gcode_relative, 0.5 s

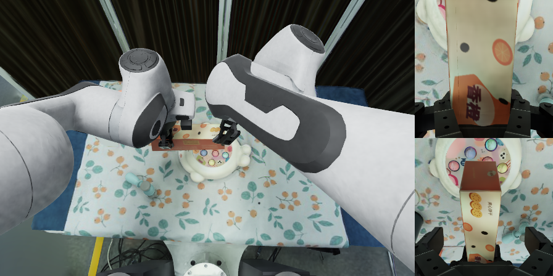R 443 -41 243, -1 42 -91, -100 0 1, 85. L 446 96 167, 0 -1 -100, -100 0 0, 43. Camera 146 -23 824, 41 1 -91, 0 -100 -1

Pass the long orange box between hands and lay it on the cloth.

T1 G91 G1 X0.6 Y0.2 Z-1.1
T2 G91 G1 X-0.2 Y-0.6 Z0.0 A0.0 B-0.3 C-0.1 S3.8
